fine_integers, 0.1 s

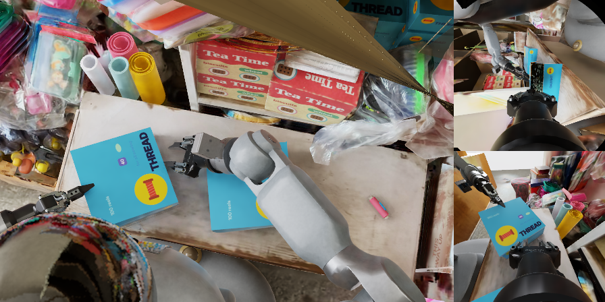R 342 68 60, 7 66 -75, 100 -10 1, 34. L 234 220 100, 63 -75 -21, -11 18 -98, 2. Camera 80 -115 1334, 23 4 -97, 18 -98 0
34237,6834,6009,-18938,-17224,-7283,3430,23447,21975,9950,-7003,20250,-16210,232

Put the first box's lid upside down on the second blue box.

33880,4691,9561,-19703,-16770,-6779,3534,23650,21636,12744,-6998,20256,-16186,0
